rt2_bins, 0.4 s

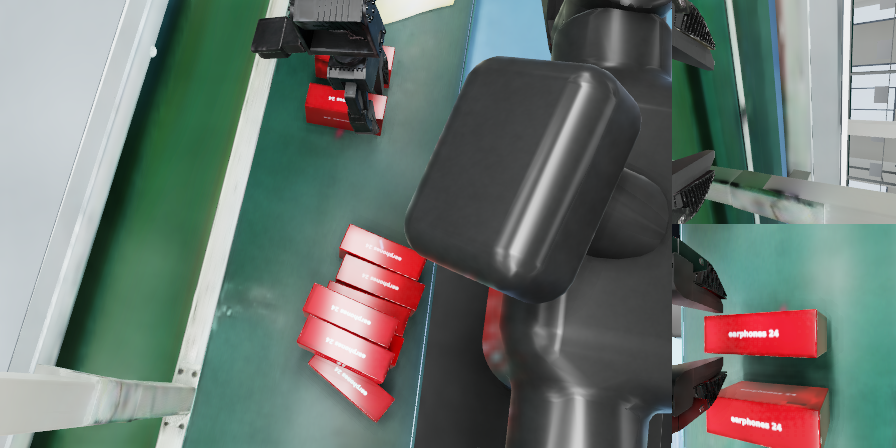R 208 -275 61, -27 0 -96, -1 -100 0, 49. L 374 339 279, 93 -24 -27, -25 -97 2, 82. Camera 183 174 994, 5 -26 -96, -98 -19 0

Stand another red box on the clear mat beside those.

0 133 155 158 126 121 125 100 128 128 128 128 128 128 0
